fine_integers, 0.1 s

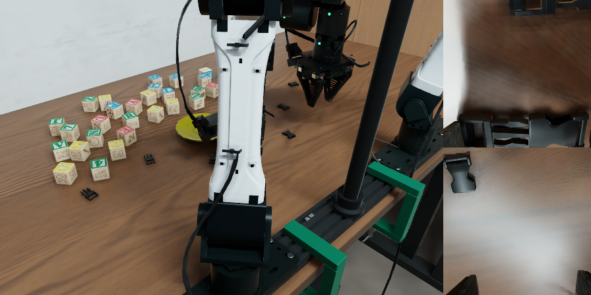R 184 -172 99, -2 0 -100, -19 -98 0, 50. L 207 27 13, 0 0 -100, 65 -76 0, 64. Camera -212 458 456, 62 -54 -56, -65 -76 0
18426,-17183,9921,31250,-2966,-252,4982,20717,2713,1300,-29486,-10837,-7,6444

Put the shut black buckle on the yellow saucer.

18444,-17184,9920,31237,-2964,-235,4992,20646,3114,1221,-29431,-10671,12,6330
